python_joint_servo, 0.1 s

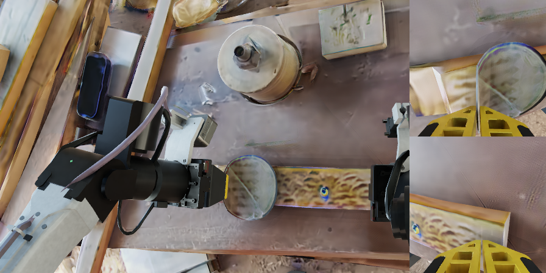R joints 7 98 53 -38 -24 8, 290 -122 35, 7 43 -90, 3 -90 -43, 0. L joints -10 99 60 -50 21 -9, 280 120 48, -5 -34 -94, -1 -94 34, 1. Camera 295 -201 713, 8 47 -88, 4 -88 -46
right.servo_j([0.130, 1.705, 0.925, -0.661, -0.419, 0.142])
right.gripper.move(0.000)
left.servo_j([-0.182, 1.732, 1.054, -0.879, 0.359, -0.162])
left.gripper.move(0.001)

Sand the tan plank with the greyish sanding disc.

right.servo_j([0.139, 1.749, 0.892, -0.662, -0.356, 0.146])
left.servo_j([-0.148, 1.712, 1.062, -0.898, 0.304, -0.153])
left.gripper.move(0.000)
